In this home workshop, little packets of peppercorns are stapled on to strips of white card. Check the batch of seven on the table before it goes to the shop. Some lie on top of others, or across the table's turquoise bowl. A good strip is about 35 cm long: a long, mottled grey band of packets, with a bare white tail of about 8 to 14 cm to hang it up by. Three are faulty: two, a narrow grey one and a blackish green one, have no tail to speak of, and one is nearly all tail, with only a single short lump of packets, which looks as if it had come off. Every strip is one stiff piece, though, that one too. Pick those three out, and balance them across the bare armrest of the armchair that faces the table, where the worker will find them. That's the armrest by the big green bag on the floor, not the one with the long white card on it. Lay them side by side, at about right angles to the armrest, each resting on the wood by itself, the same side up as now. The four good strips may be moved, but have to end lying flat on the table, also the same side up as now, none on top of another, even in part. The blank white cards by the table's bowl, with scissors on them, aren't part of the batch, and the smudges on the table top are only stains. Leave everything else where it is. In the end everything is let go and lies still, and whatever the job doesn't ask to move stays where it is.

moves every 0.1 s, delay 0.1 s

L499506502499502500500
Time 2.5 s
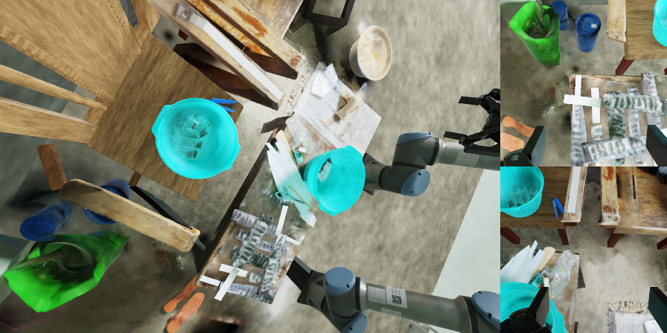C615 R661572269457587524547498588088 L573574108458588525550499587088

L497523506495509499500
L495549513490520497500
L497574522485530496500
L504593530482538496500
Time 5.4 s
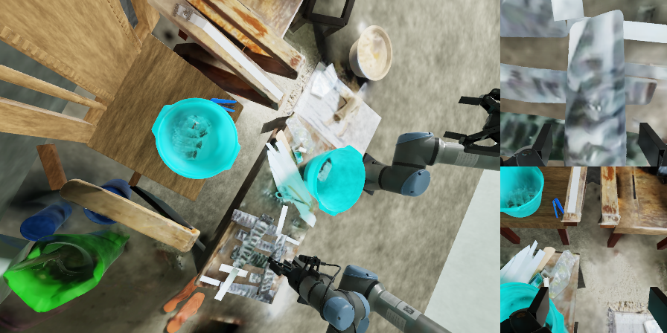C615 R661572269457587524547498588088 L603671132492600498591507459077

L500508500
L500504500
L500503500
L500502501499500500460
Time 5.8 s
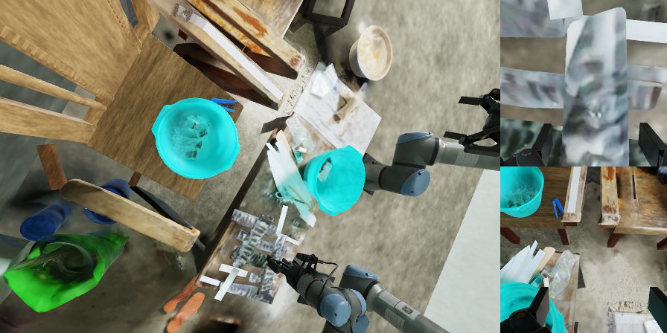C615 R661572269457587524547498588088 L603675132492600498591507459077

L500501501499500500460
L500500501500500500460
L499499500500500500460
L499500500500500500460
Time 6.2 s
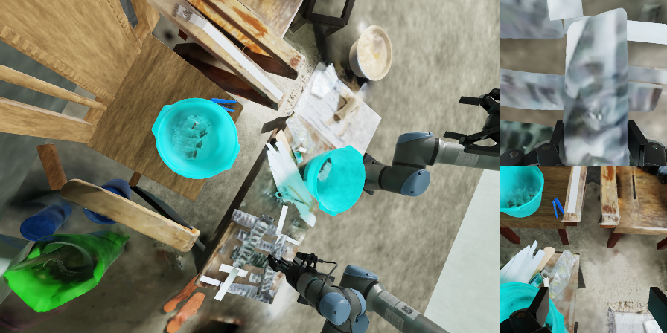C615 R661572269457587524547498588088 L603675132492600497591506459056

L500500500500500500460
L500494500500500500460
L500488500
L499470500
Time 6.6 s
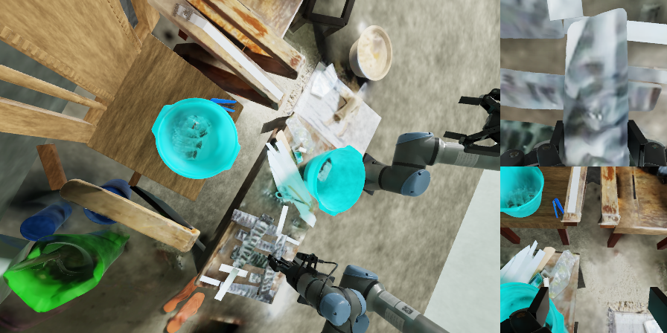C615 R661572269457587524547498588088 L604674132492600497591506459056

L500457501
L500447501500508500490
L501448502500516499490
L501449503500522499490
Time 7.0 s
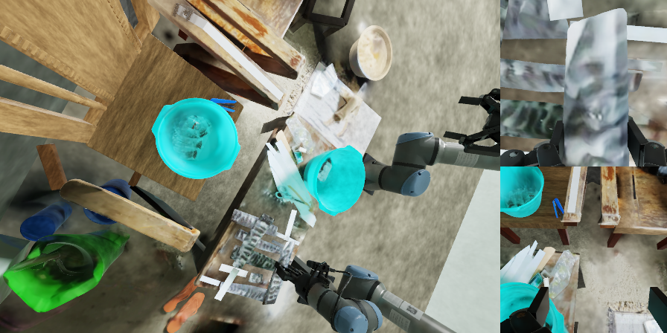C615 R661572269457587524547498588088 L604659132492600497589505454056

L502449505500522499490
L505450509499522499490
L507452513499521499490
L505470510499513500490
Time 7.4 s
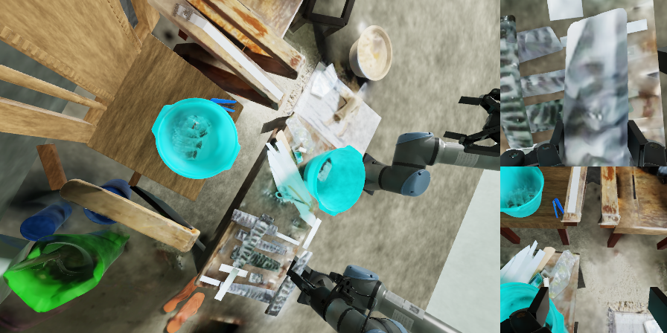C615 R661572269457587524547498588088 L605641134494600499572504431056

L502487504500506500490
hold
hold
hold
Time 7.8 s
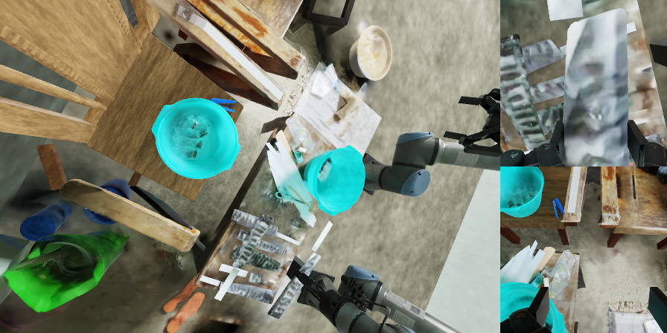C615 R661572269457587524547498588088 L606635136494600499566503425056

hold
L500499505500502500490
L502497521500510499490
L506495543500520499490
L513494566500531498490
L523495583499538498490
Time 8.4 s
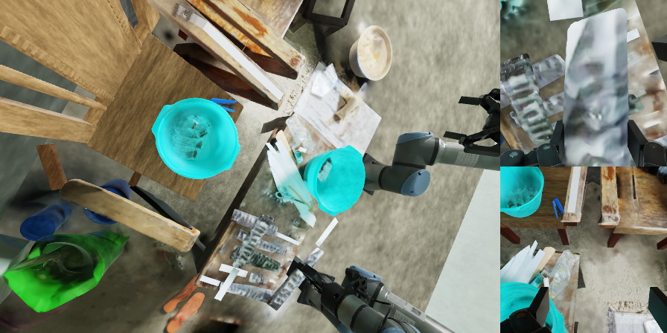C615 R661572269457587524547498588088 L607634143494600500557503418056

L537499596499543498490
L552504601499544498490
L566510599499544498490
L574514590499542498490
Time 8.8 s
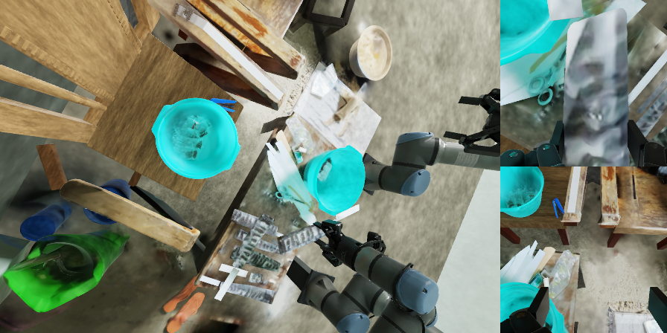C615 R661572269457587524547498588088 L622634180497600501503501400056

L574516575499537498490
L564515556499528498490
L543510534499518499490
L520505514500508500490
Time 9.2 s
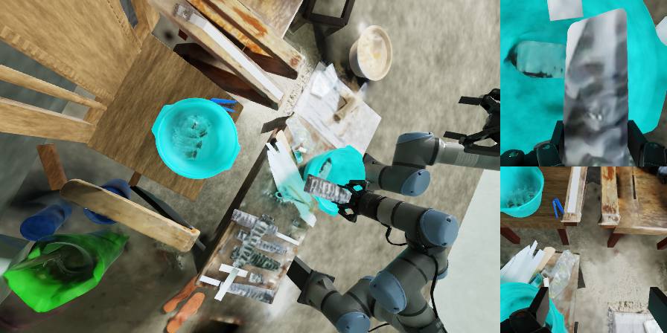C615 R661572269457587524547498588088 L647639206500600500460500408056

L505501503
hold
hold
hold
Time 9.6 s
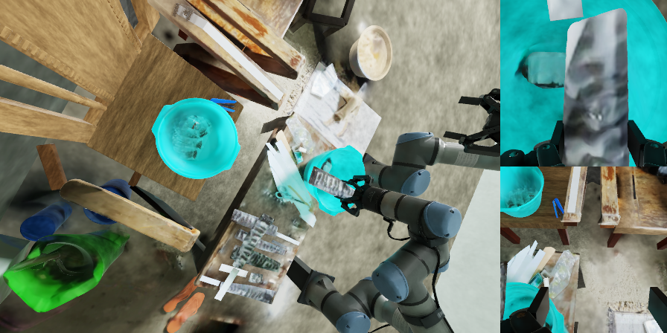C615 R661572269457587524547498588088 L650640209500600500456500410056

L500506500
L500512500
L500513500
L500509500
L500505500
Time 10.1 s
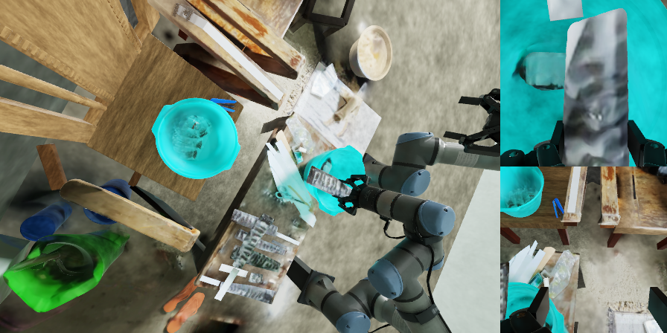C615 R661572269457587524547498588088 L650643209500600500456500410056

L500504500
L500503500499500500522
L500502500499500500522
L500501500500500500522
